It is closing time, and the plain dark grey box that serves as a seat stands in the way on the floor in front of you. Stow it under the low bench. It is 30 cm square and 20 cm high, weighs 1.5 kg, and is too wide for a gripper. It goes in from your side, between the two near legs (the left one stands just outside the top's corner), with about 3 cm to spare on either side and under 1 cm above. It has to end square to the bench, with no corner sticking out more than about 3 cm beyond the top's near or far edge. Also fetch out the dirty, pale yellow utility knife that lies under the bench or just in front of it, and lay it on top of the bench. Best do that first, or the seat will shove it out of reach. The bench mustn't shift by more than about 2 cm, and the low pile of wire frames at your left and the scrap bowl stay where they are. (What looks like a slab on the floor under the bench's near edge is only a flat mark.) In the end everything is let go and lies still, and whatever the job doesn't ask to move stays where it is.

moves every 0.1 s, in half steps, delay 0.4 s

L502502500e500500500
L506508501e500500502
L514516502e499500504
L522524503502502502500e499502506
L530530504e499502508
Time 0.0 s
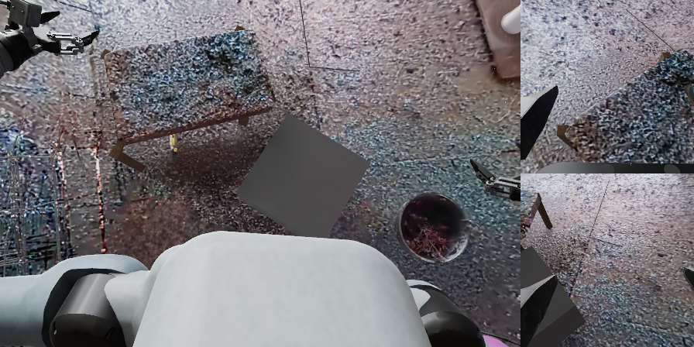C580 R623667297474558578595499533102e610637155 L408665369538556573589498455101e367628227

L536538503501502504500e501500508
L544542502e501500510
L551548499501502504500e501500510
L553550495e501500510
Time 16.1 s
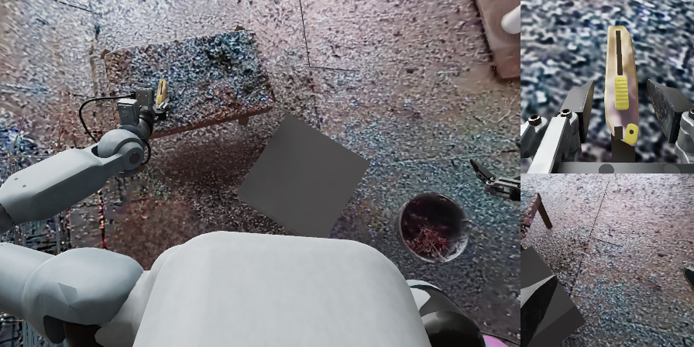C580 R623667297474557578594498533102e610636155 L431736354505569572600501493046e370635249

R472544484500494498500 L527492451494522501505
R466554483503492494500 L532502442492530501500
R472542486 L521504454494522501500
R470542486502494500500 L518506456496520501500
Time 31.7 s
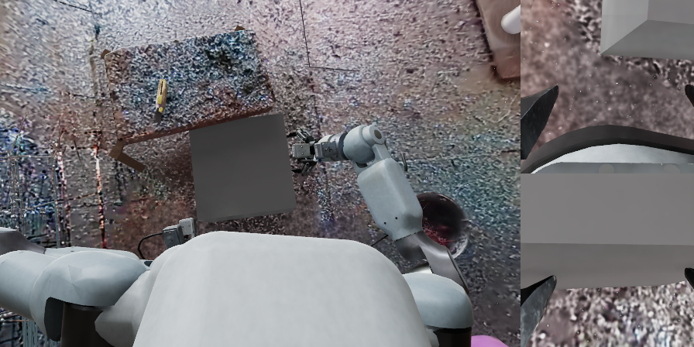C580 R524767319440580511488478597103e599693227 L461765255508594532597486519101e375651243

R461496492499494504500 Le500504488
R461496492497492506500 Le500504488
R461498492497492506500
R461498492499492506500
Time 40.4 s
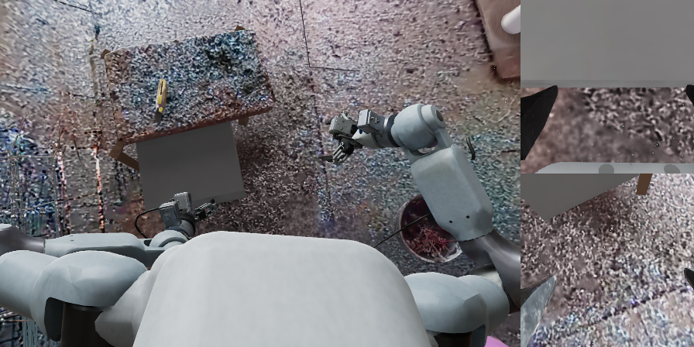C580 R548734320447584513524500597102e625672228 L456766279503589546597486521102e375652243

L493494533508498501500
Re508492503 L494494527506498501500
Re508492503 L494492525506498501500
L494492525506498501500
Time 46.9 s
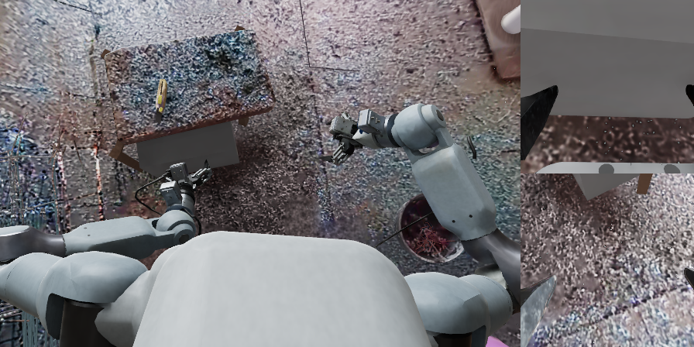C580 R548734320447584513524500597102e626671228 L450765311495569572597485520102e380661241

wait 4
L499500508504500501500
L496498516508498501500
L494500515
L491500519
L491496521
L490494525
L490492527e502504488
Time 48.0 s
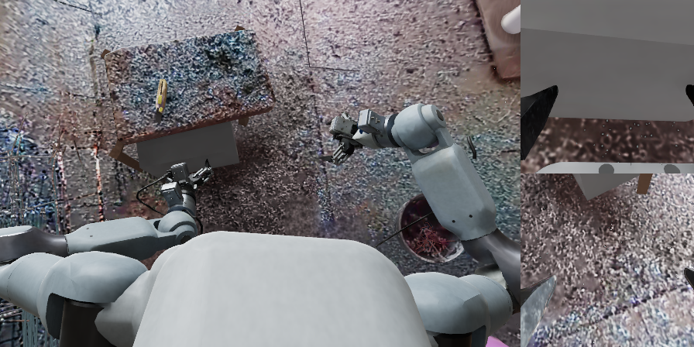C580 R548734320447584513524500597102e626671228 L451765312495567574597485521102e380662241

L488492531506498501500e502504486
L488492531508498501500
L488492529506500503500
L488492529
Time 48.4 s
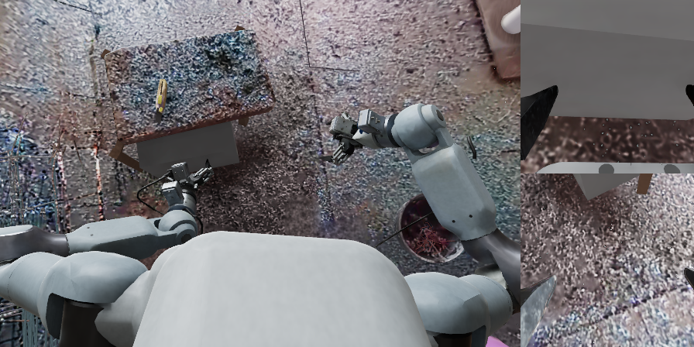C580 R548734320447584513524500597102e626671228 L451766312495568573597485521102e380662241

L488492531
L487490533506498501500
L487490533506498501500
L487490533506498501500
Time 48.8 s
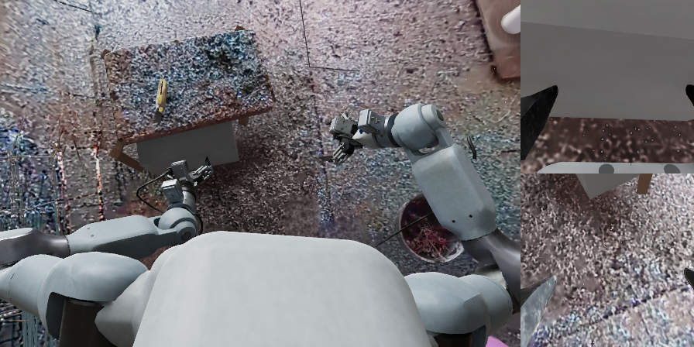C580 R548734320447584513524500597102e626671228 L450766314495568574597485521102e381663239

L487490533506498503500
L487490535506498503500e503506492
L487490533506498501500e501504492
L488490531506498501500
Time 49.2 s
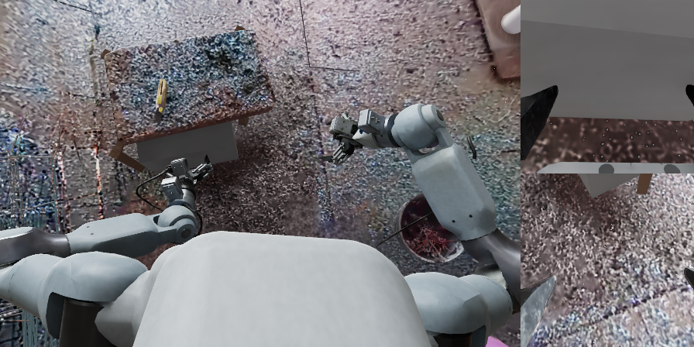C580 R548734320447584513524500597102e626671228 L450766316495567574597485521102e381664240

L488490527
L488492529
L487492533
L487490533
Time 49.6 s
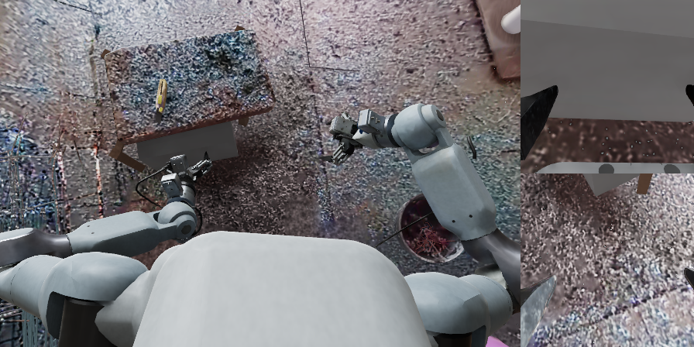C580 R548734320447584513524500597102e626671228 L450766319494566575597485521102e381664239

L487490533
L500500500500500500500
L500500500
L501498494
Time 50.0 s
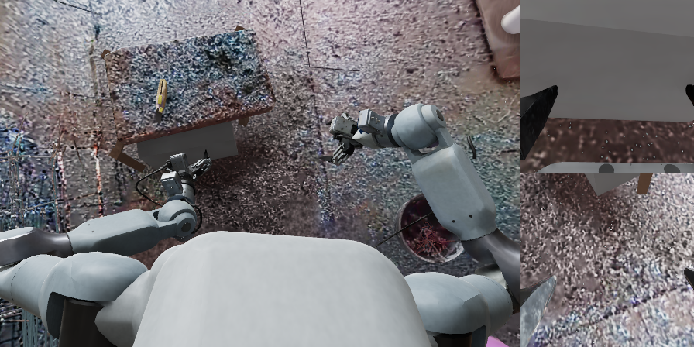C580 R548734320447584513524500597102e626671228 L449766320494567574597485521102e381664239

L501498494
L499500496
hold
hold
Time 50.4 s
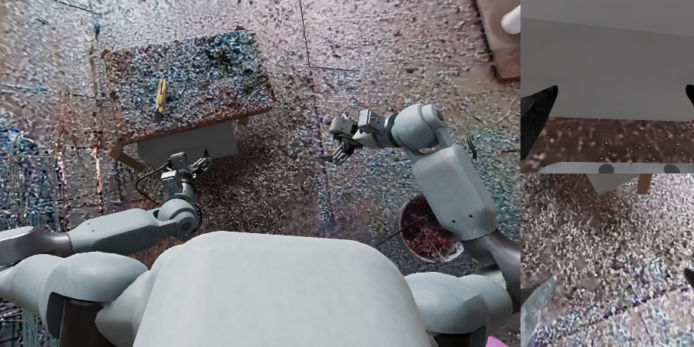C580 R548734320447584513524500597102e626671228 L449766320494567574597485521102e381664240

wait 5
L499498508
L498494516
L495490522502500502500
L495488523
L497488524
L496486528
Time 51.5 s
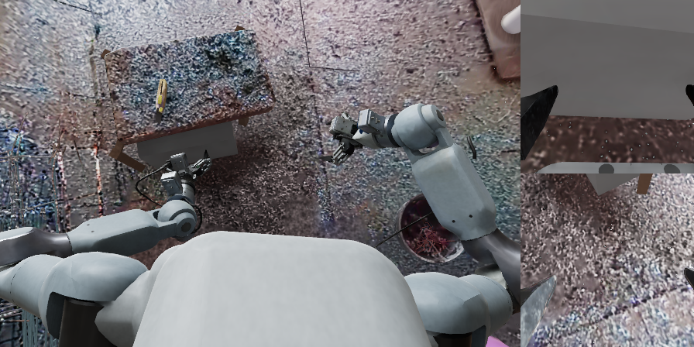C580 R548734320447584513524500597102e626671228 L449766320494567574597485521102e381664239

L496486530506500499500
L494486531508500499500
L494486531508498501500
L494486531506498501500
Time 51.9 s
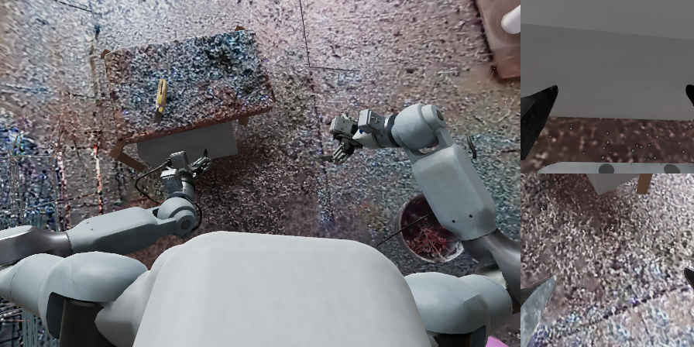C580 R548734320447584513524500597102e626671228 L449766321494568573597486521102e381664240

L493488533
L493488533506498501500
L491488533506498501500
L500500500500500500500
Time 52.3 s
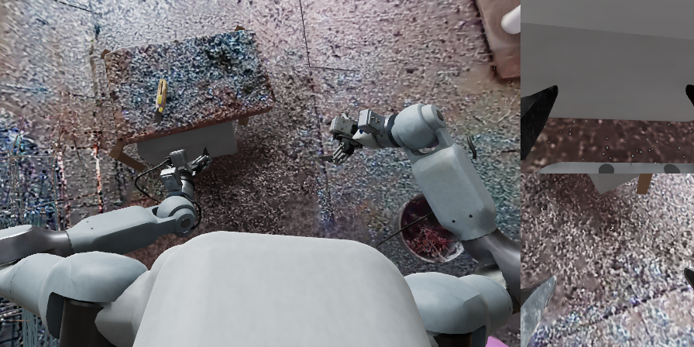C580 R548734320447584513524500597102e626671228 L449766322494567574597485521102e381664240

L500500500
hold
L501498506
L501498504
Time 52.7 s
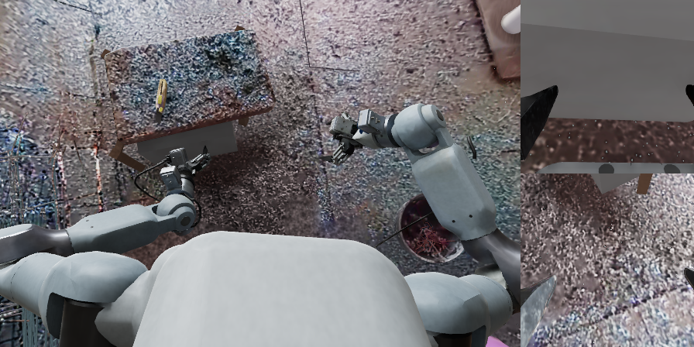C580 R548734320447584513524500597102e626671228 L449766323494567574597485521102e381664241

L501498504
L501498504
L499498504
hold
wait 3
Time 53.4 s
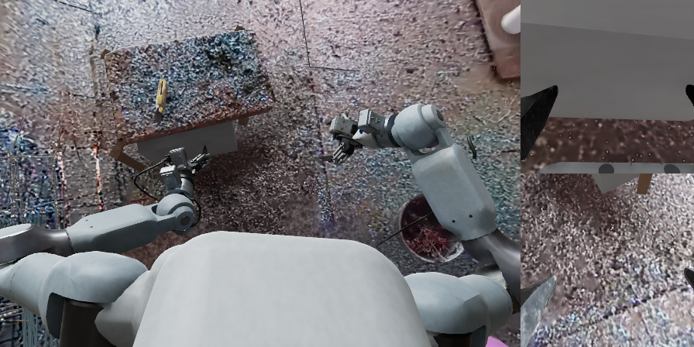C580 R548734320447584513524500597102e626671228 L449766323495567574597485521102e381664241

L497496518504498501500
L494492531506498501500
L494492531
L489490535506498501500
L489488537506498501500
L500500500500500500500
L500500500
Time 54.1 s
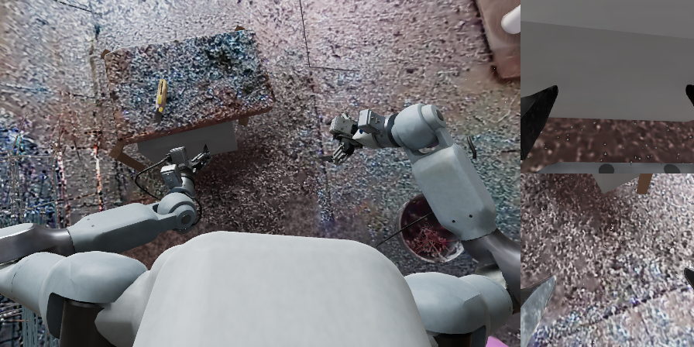C580 R548734320447584513524500597102e626671228 L449766325494567574597485521102e382665241

hold
hold
hold
hold
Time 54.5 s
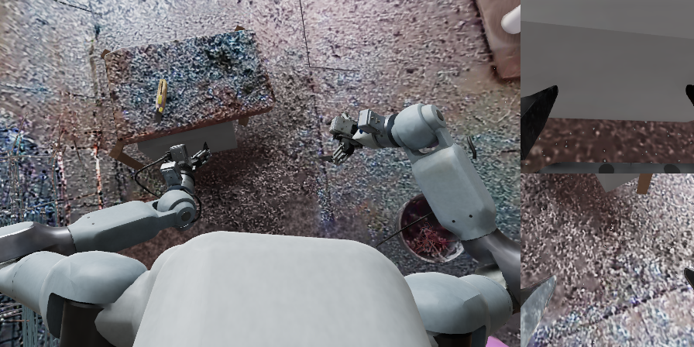C580 R548734320447584513524500597102e626671228 L449766326495566575597485521102e382665242

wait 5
L499498508
L496498516502500500500
L495496522
L494494525504498501500
L494494527506498501500
L492492527506498501500
L492492525506500501500
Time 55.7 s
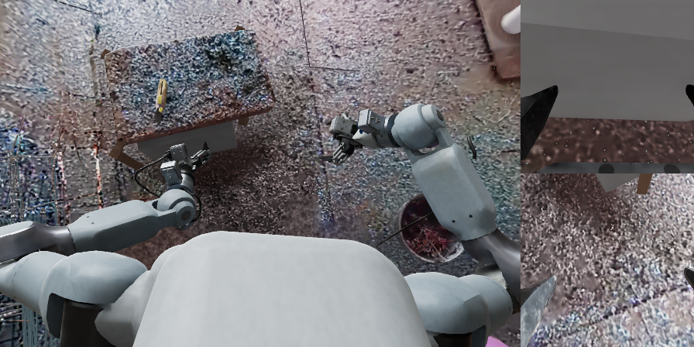C580 R548734320447584513524500597102e626671228 L449766326495567574597485521102e382665242

L492492525506500501500
L493492523
L493492523
L492492525
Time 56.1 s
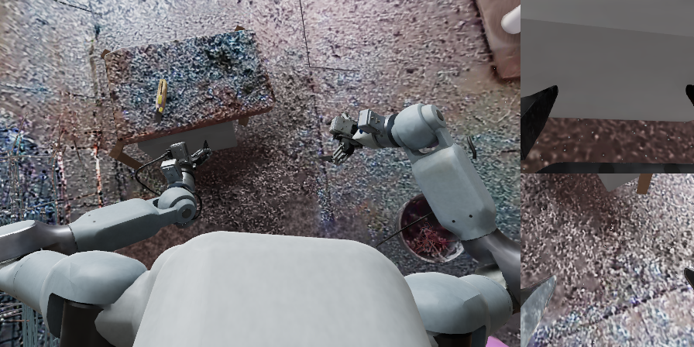C580 R548734320447584513524500597102e626671228 L449766328494566575597485521102e382665242

L492492525
L493492523
L493492523
L495492523
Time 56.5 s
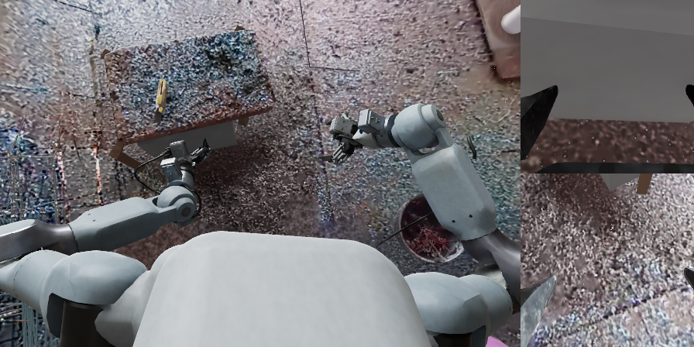C580 R548734320447584513524500597102e626671228 L448766330495566575597485520102e383665243

L493492523
L493492519
L494492517
L496492516
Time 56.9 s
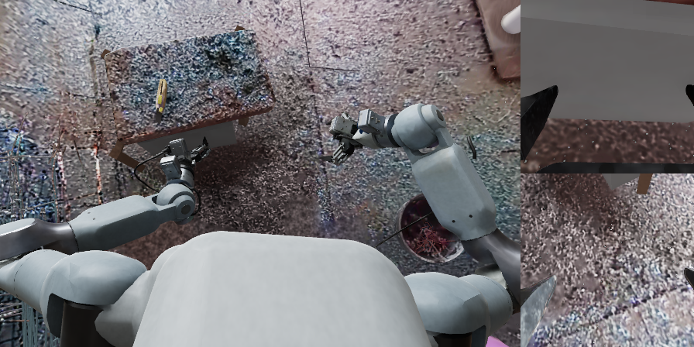C580 R548734320447584513524500597102e626671228 L448766331495566575597485520102e383665243

L496492516
L494492515
L496492516
L496492516
L494492515
L494492515
L496492516
L496492516
L494492515
L496492516
L499492494
L504492474
L503484448496502497500
L502482428488508496500
L501482439490508497500
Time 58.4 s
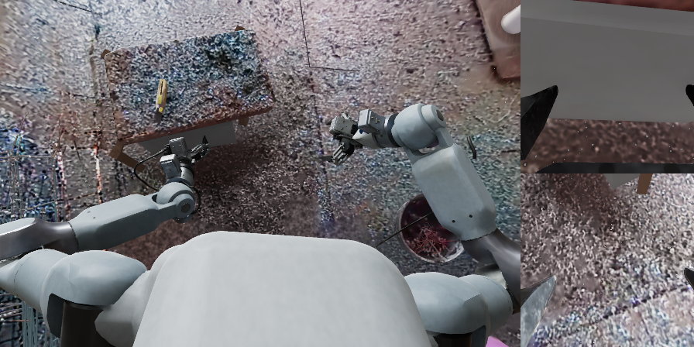C580 R548734320447584513524500597102e626671228 L448766332494565575597485520102e382665243

L498470441485512492500
L491456434479516489500
L485452447483514494500
L498462459487512494500
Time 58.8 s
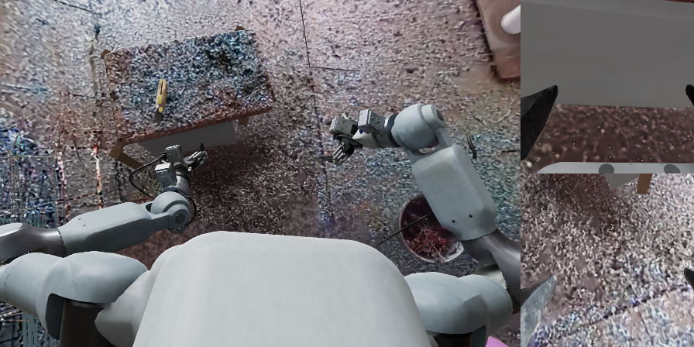C580 R548734320447584513524500597102e626671228 L447762323496567574597485519102e378658241

L503482476493508495500
L501494490
L505502495
L503502496
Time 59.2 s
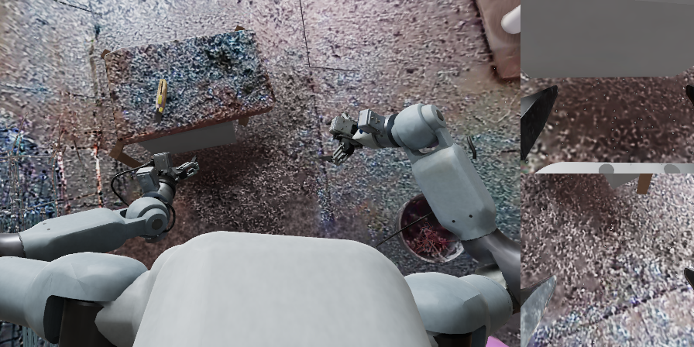C580 R548734320447584513524500597102e626671228 L444753312507576564597481511102e371642239

L503502496
L503502496
L503502496
hold
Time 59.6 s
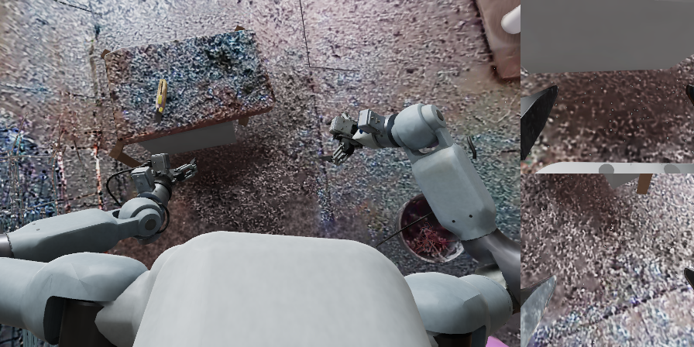C580 R548734320447584513524500597102e626671228 L444752311509577564598480510102e369638239

hold
hold
hold
hold
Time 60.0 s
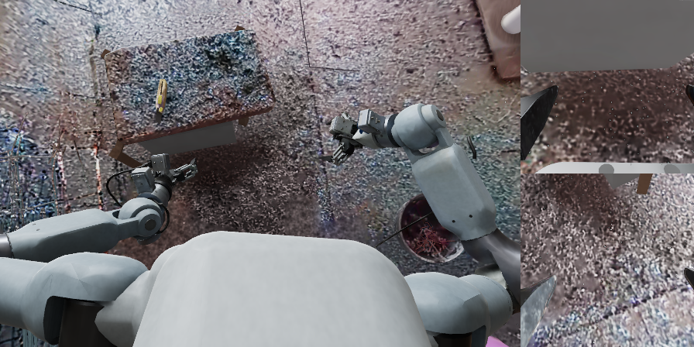C580 R548734320447584513524500597102e626671228 L444752311509577563597480510102e369638239

hold
hold
hold
hold
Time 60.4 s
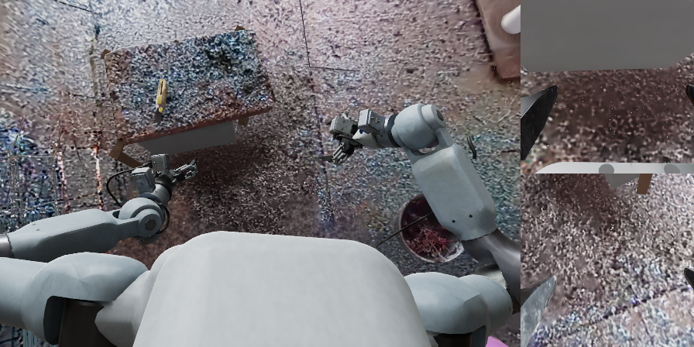C580 R548734320447584513524500597102e626671228 L444753310509577563597480510102e369638239

hold
hold
hold
hold
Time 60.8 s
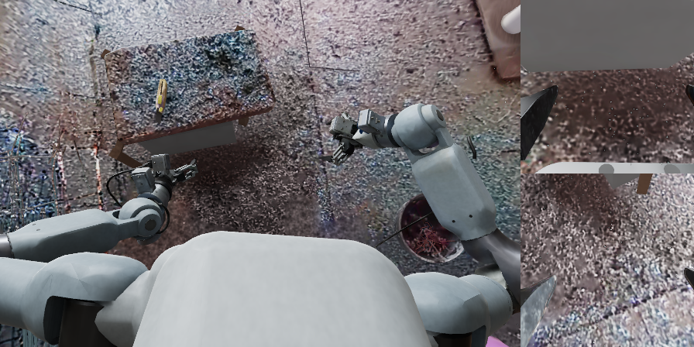C580 R548734320447584513524500597102e626671228 L444753310509577563597480510102e369638239

done
